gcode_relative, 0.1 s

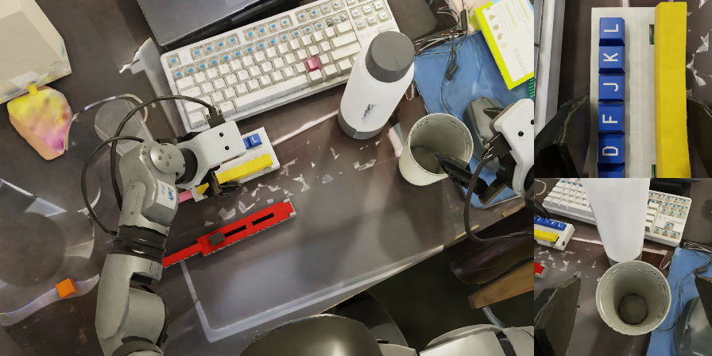R 237 -271 202, 72 36 -59, 41 -91 -5, 80. L 336 15 21, 4 -57 -82, -100 -9 1, 64. Camera 108 26 984, 19 -6 -98, -30 -95 0

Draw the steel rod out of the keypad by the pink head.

T1 G91 G1 X-3.7 Y6.9 Z-0.8 A-0.4 B0.0 C3.6 S79.8
T2 G91 G1 X-0.1 Y0.3 Z9.5 A0.1 B0.0 C0.3 S51.9
